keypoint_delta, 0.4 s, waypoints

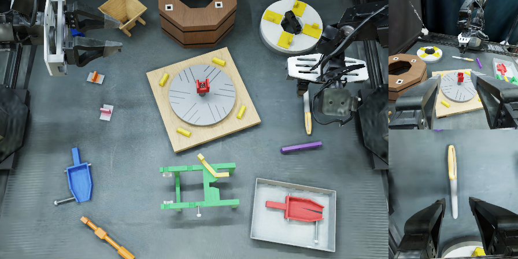R 253 677 316, -1 99 -14, -100 1 7, 36. L -142 499 348, 98 14 13, 15 -15 -98, 46. Camera 722, 0 94 33, 100 0 0

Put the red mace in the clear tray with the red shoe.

R432447505469500472476496528 L469473514491546584434562568
